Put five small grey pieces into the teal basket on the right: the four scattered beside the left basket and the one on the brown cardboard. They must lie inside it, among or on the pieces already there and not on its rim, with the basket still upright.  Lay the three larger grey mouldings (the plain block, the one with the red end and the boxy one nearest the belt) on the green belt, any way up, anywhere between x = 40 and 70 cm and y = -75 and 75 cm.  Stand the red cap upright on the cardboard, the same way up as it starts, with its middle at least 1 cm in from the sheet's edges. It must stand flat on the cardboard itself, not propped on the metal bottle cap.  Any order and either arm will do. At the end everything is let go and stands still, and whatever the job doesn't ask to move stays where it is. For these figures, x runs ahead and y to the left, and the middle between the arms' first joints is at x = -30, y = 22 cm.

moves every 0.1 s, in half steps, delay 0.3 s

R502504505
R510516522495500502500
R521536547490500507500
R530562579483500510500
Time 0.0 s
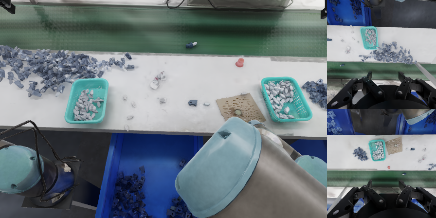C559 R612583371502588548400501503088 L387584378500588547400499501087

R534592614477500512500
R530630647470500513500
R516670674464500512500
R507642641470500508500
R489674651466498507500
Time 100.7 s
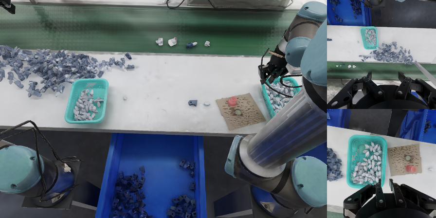C559 R602667387500600500401500487031 L387584378500588547400499501087

R278504569
R229510556
R296508534
R244514519
R197520496
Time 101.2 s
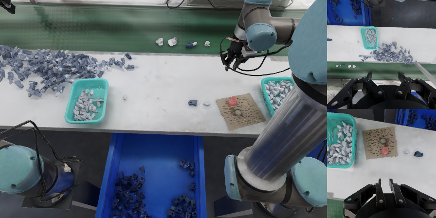C559 R564667404500600500401500487031 L387584378500588547400499501087

R246518489
R207524463
R284518465
R249526440
R224532412
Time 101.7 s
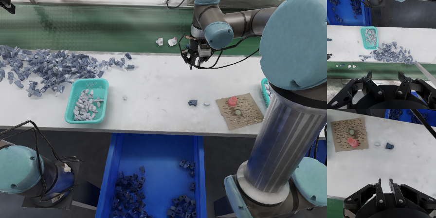C559 R524670405500600500401500487031 L387584378500588547400499501087

R276526422
R263530398
R270532382
R322524403
R331526398
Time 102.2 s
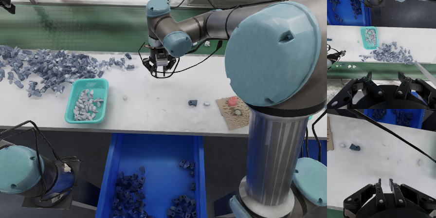C559 R487674395500600500401500487031 L387584378500588547400499501087

R356522405
R386518421
R422512443
R454506466
R475502482
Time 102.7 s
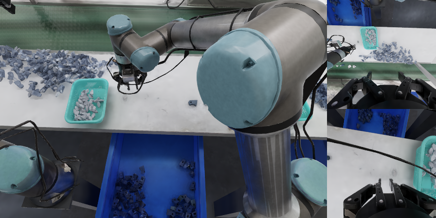C559 R461678380500600500401500487031 L387584378500588547400499501087

R488500492
R495500498
hold
hold
hold
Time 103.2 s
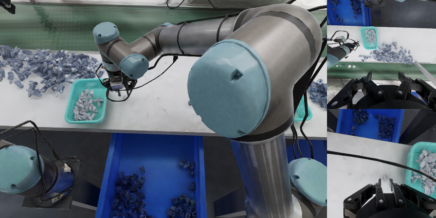C559 R455679376500600500401500487031 L387584378500588547400499501087

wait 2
R500508500
R500518500500496500500
R500528500
R500534500
R500538500
R500540500
R501536498
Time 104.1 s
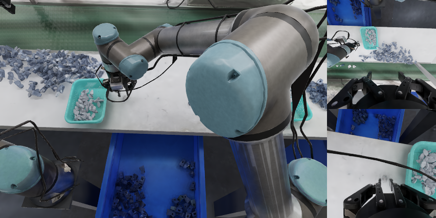C559 R455680376500600500401500486031 L387584378500588547400499501087

R501532498
R501522498498498499470
R501514498498498499470
R501508498500500500470
R500504500
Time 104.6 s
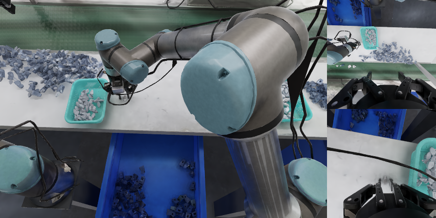C559 R455686376500600500401500485031 L387584378500588547400499501087

R500502500500500500479
R500502500500500500488
R501484498500500500488
R500464500500500500488
R501424498
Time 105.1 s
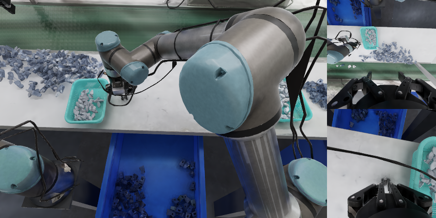C559 R455687376500600500401500485013 L387584378500588547400499501087

R497382501
R497396501
R497420501
R500450500
R500472500
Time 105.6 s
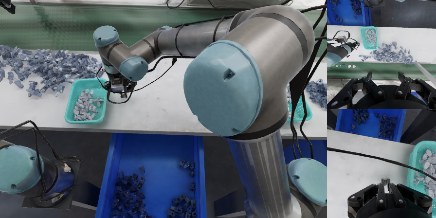C559 R455680375500600500401500485013 L387584378500588547400499501087

R500482500
R499488502
R499492502
R499496502
hold
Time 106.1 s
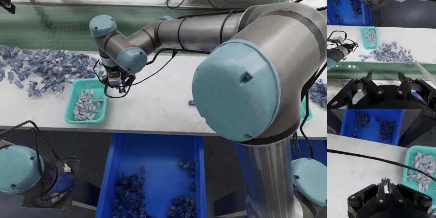C559 R455673375500600500401500485013 L387584378500588547400499501087

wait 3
R510500507
R536496527
R582490556
R638482588
R698474615
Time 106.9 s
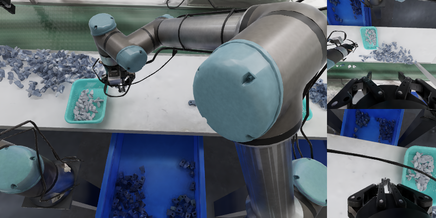C559 R455672376500600500401500485013 L387584378500588547400499501087

R757468630
R715474603
R756474599
R691482568
R743480565
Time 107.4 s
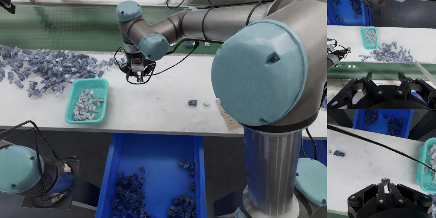C559 R481668392500600500401500485013 L387584378500588547400499501087

R793480555
R746484538
R791484521
R716490507
R759492484
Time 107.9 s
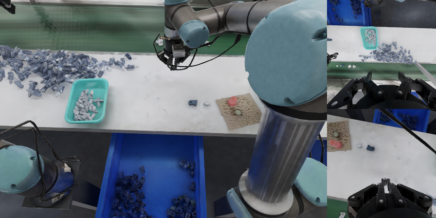C559 R518665403500600500401500485013 L387584378500588547400499501087

R791494457
R738496458
R760502428
R763508401
R708508413
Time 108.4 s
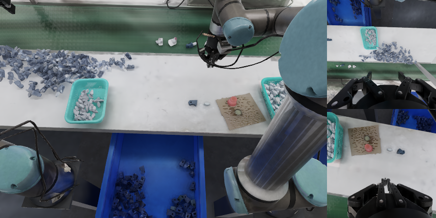C559 R557663402500600500401500485013 L387584378500588547400499501087

R709514390
R699520370
R693526352
R678530341
R651532344
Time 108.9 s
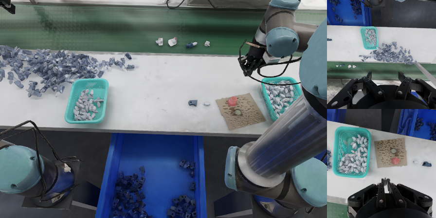C559 R589664390500600500401500485013 L387584378500588547400499501087

R618532360
R587528383
R558522414
R534516443
R519510467
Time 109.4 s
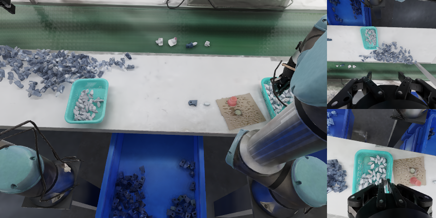C559 R616668366500600500401500485013 L387584378500588547400499501087

R508506482
R504504491
R502502496
hold
hold
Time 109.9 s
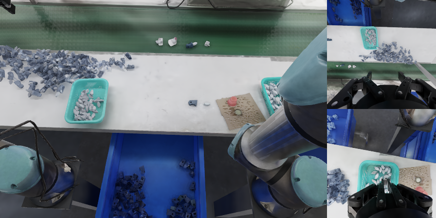C559 R620670360500600500401500485013 L387584378500588547400499501087

hold
R498512499
R498524499
R500536500
R500542500
R500546500
R500548500
R500542500
